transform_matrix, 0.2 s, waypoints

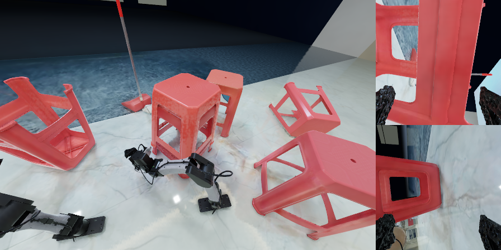R 298 131 177, 65 67 -36, -21 -30 -93, 94. L 275 673 339, 99 -10 -9, 10 4 99, 93. Camera -135 -100 879, 68 -17 -72, -17 -98 8
right matrix: 0.735 -0.206 0.646 0.298 -0.676 -0.298 0.674 0.131 0.054 -0.932 -0.359 0.177; gripper: 0.094
left matrix: 0.092 0.097 0.991 0.275 0.995 0.036 -0.095 0.673 -0.045 0.995 -0.093 0.339; gripper: 0.093

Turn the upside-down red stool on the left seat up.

right matrix: 0.725 -0.209 0.656 0.299 -0.688 -0.264 0.676 0.131 0.032 -0.942 -0.335 0.185
left matrix: 0.030 0.130 0.991 0.294 0.998 0.047 -0.036 0.701 -0.052 0.990 -0.129 0.346; gripper: 0.094
